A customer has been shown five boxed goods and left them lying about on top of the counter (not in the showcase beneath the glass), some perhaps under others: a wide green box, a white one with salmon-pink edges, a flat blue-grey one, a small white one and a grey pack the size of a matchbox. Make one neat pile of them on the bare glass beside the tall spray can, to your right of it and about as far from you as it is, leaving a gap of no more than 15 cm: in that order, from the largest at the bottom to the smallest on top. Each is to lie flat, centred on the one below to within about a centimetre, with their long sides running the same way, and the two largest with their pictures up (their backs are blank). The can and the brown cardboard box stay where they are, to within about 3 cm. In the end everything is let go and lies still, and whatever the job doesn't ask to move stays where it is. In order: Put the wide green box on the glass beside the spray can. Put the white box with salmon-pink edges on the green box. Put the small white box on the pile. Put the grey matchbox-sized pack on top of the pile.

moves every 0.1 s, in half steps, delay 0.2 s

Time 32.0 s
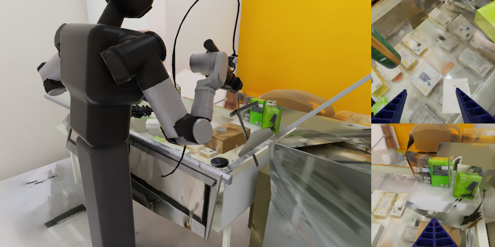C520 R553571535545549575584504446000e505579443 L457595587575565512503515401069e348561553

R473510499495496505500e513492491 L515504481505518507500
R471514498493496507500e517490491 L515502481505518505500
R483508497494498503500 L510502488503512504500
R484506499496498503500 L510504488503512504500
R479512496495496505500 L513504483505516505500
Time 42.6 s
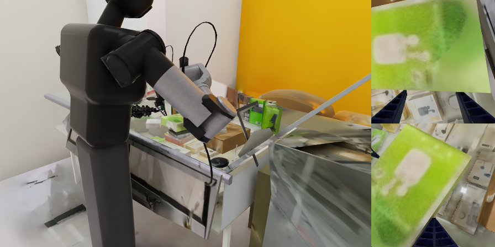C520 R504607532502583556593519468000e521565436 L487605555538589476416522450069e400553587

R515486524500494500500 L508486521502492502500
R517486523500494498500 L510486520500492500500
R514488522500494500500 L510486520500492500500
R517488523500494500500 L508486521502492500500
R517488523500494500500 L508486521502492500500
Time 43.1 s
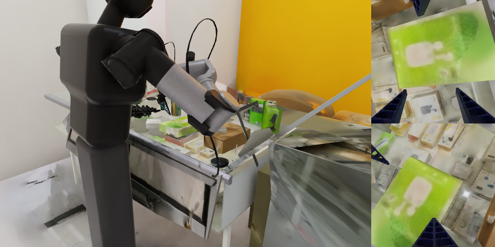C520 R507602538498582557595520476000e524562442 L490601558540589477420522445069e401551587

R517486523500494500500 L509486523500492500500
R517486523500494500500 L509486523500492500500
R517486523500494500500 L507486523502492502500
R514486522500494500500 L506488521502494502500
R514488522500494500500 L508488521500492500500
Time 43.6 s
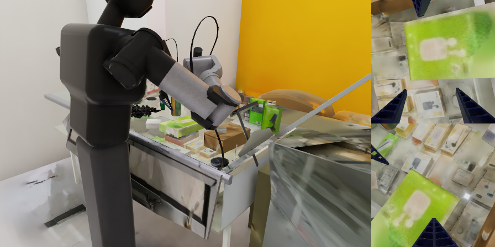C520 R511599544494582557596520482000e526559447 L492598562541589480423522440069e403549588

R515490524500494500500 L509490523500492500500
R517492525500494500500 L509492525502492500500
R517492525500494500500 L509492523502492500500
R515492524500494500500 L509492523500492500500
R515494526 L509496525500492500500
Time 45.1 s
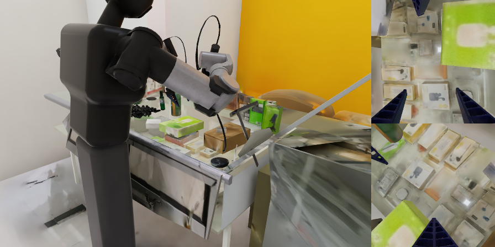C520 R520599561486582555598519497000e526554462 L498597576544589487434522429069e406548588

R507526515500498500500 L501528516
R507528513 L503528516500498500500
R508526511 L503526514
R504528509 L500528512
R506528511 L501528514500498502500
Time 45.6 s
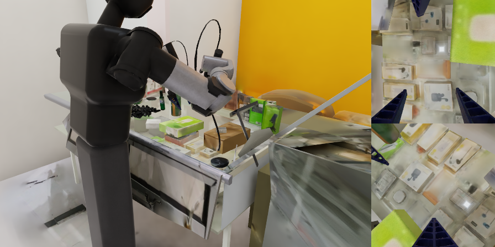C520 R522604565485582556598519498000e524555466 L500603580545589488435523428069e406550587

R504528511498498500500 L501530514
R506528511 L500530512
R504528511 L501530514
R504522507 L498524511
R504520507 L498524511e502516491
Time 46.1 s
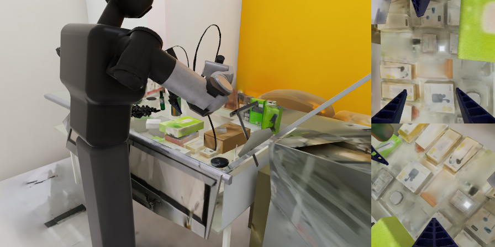C520 R523611569484582555598520499000e522556469 L501609583544589488435523428069e406552586

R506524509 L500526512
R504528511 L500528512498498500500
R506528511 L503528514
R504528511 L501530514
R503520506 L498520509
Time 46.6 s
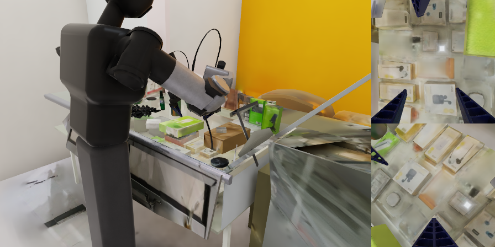C520 R523616571484582555598520499000e520557472 L501615585545589488435523427069e407555585

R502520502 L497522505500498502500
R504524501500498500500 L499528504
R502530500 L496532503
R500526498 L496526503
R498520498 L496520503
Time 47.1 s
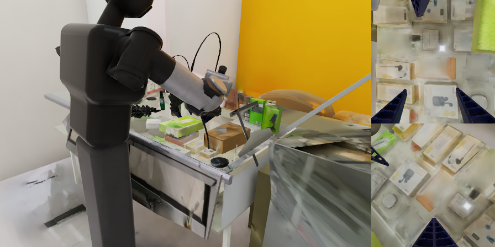C520 R524622573484582555598519500000e518558474 L502621587545589488436523427069e407557583

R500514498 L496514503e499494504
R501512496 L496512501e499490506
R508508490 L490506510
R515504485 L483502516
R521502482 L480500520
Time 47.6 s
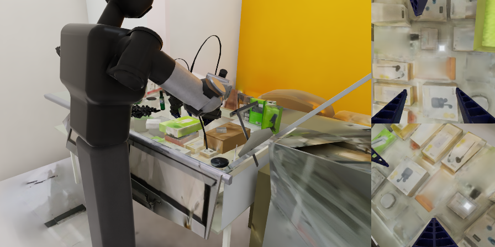C520 R524625573483582555598520500000e518558474 L501624587545589488436522427069e407556584

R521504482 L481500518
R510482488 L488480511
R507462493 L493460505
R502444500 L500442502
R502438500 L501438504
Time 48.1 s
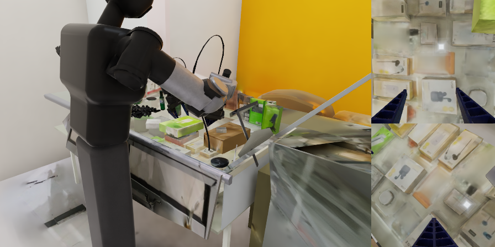C520 R528621570483582555598520500000e519558472 L498620590544589488436522426069e404554585

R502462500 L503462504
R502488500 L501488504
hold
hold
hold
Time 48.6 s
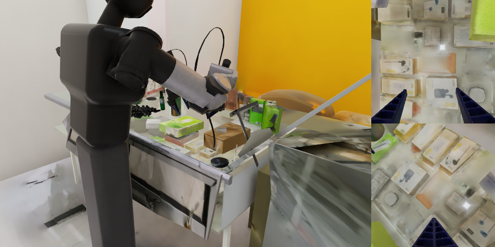C520 R528613570484582555598520500000e522555471 L498612590544589488436522427069e403551587

hold
R500498492498502500540 L492494491504502499500
R500494488498504500540 L487488484506506497500
R499492486500506498540 L486484478505510495500
R499492486500506498540 L486484480505508495500
R497492484498504500540 L488484480505508495500
R499492484498504500540 L488484480505508495500
R499492486500504500529 L488484482505508495500
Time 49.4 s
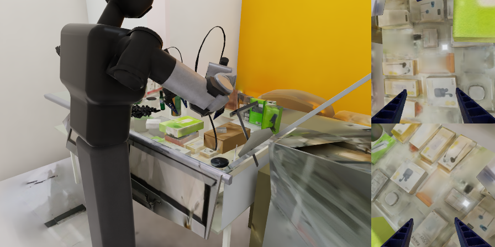C520 R527611566486583555598520495075e523556467 L495609585547588489432528432069e398550588

R499490484500506500515 L488484480507508493500
R498488480498508500500 L488486480509510492500
R498486480498508498500 L485488476509512492500
R498486480498508498500 L488486478509512492500
R498488482 L488488480507510493500
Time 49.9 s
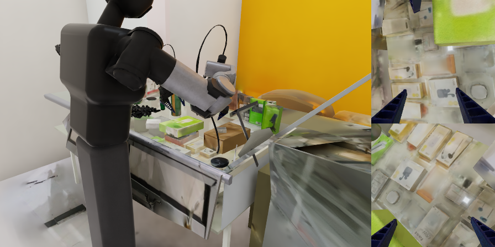C520 R527609562489583554597520489103e524556464 L492605580550586491429535439069e393549588

R500488480500506500500 L493494485508510490500
R500486478498510500500 L493500487510510490500
R497484476498510498500 L493502485508510488500
R496482478500508498500 L495502485508512488500
R497484476500508500500 L493504487510510490500
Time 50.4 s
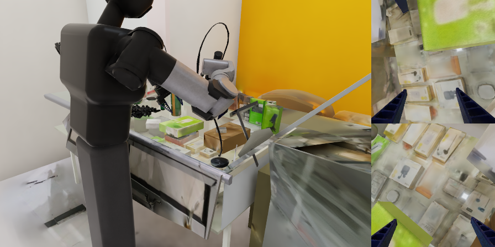C520 R526606557493584554596520481103e526557459 L490604576557582492427545448069e386549587

R499484476498508500500 L495504487510510488500e473488499
R499484476498508498500 L495506487508512488500e473484499
R497484476500508498500 L491508487508512490500
R497486476498510500500 L493508485510510490500
R499486476498510500500 L493508485510510488500
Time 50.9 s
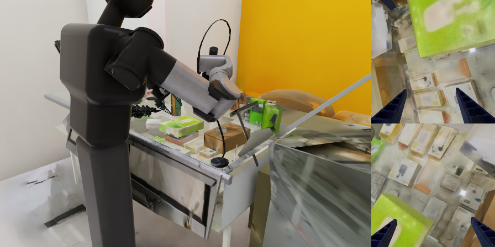C520 R525601550498585553594519473103e527556455 L489605573565575493429558461069e378548586

R499484476500510498500 L493506483508512488500e477486498
R498486478500508498500 L491506487508510490500e482480502
R498486478498508498500 L493506487510512490500
R499488476498510498500 L495508483510514488500
R499488474498510498500 L493510483509512486500
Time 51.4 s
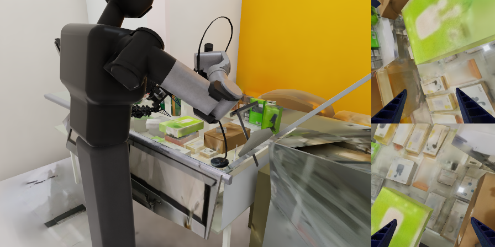C520 R524598545502586552592519465103e528556451 L488605570572569493432568472069e373546585

R498492482498508498500 L494508489506508491500e488486500
R500492482499508496500 L493508487508510490500e491482504
R499492476499510496500 L495504485513514485500
R499492474497510496500e513480483 L490510482510514488500
R499494476497510494500e515474485 L491510483510514488500
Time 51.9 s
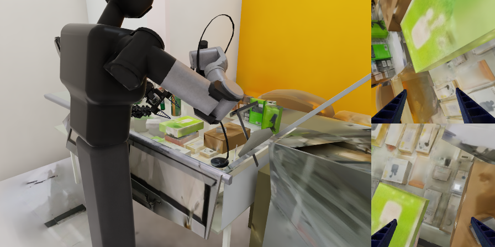C520 R524595538509587549588516456103e529555448 L487607566580560490440579487069e368545583

R500496478496510493500 L493510487513514485500
R500498478497510494500 L491512485511512486500
R500496490 L495506493505506493500e496498499
R500500490499504496500e512478489 L495506495507506493500e498496500
R501502485499508494500e514472489 L496504491510510488500
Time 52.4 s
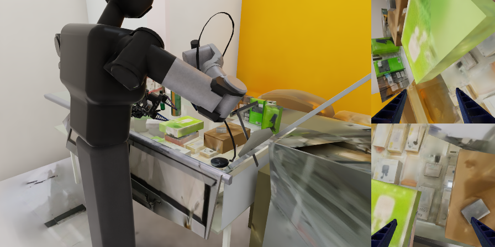C520 R524594533516587546585512448103e530552446 L485608562584552486448585500069e364548580

R501502484497506494500 L493512487508510490500
R499502486497506496500 L496508491508508490500
R502500487499506496500 L496504493508508490500
R502500489499504494500e509476496 L495506495507508493500
R502504487497506496500e512472498 L497506496507506493500
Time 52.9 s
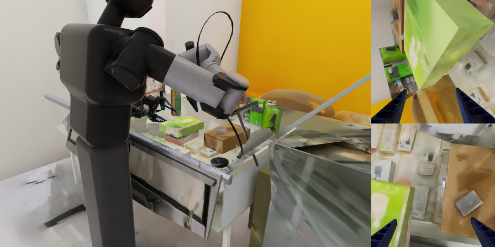C520 R524595529522587543581508442103e532549445 L484609559588544482457590511069e362550577

R500500492499504496500 L497504494507506493500
R498502492499504496500 L497504494505506493500
R500502492499504496500 L497504496507506493500
R499500496e510474500 L500504498503502495500
R499500496500502498500e513470502 L500504498503502495500
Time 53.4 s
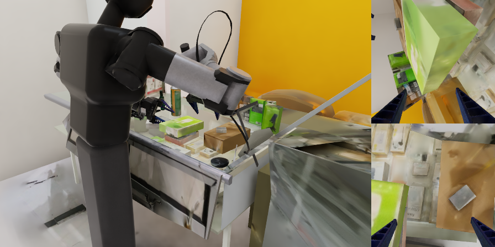C520 R525596526527587541578504438103e534545444 L483610557590539479465592519069e360552575

R503498493499504496500 L499502496505506495500
R500500492497504496500 L497504494507506495500
R500500492497504496500 L497504494507506493500e492516481
R499500494499504496500e507478505 L497506494505506493500
R498502492e509474502 L495506497507506493500
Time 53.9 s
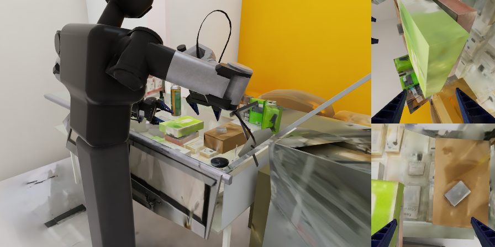C520 R525596524531587538576502435103e535542444 L483610555591535476470592524069e359555573

R501500494499502496500 L497504496505504493500
L498504500
hold
hold
hold
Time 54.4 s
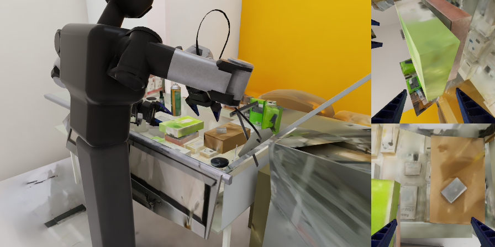C520 R525596523533587537575500433103e536539445 L482611554591532474475593527069e359558570

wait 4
L512502498
L523504493
L529506492
L519504494
L519504494
L523506491
